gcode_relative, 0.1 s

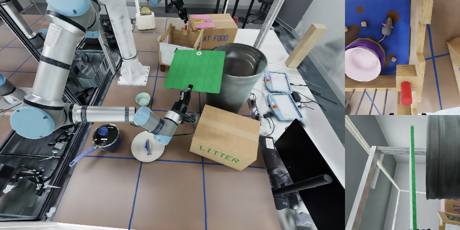R 477 -557 425, 39 89 22, 17 16 -97, 5. L 456 285 374, 48 -14 -86, 28 96 0, 36. Camera 413 -1126 991, -3 57 -82, 100 5 0

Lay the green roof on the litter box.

T1 G91 G1 X13.1 Y-23.6 Z-3.9 A0.8 B0.7 C-1.8 S0.2
